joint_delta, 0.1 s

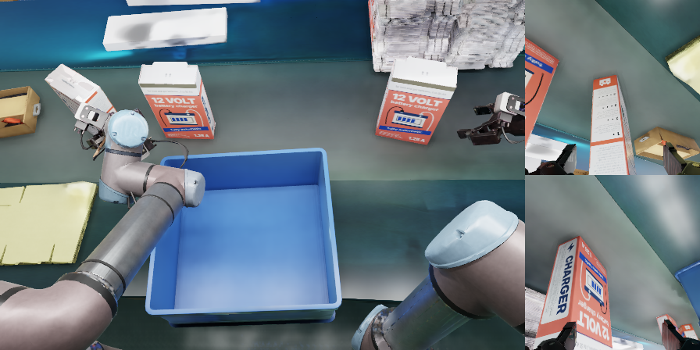R joints 47 -77 97 -100 -43 -97, 610 -432 259, 41 62 -67, -79 61 9, 87. L joints 79 -84 116 -150 -54 -43, 615 479 253, 50 50 -71, -68 73 4, 87. Camera -7 -14 1160, 46 8 -88, 3 -100 -8

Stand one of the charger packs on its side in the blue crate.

R529718270676531263500 L517652412464570399500
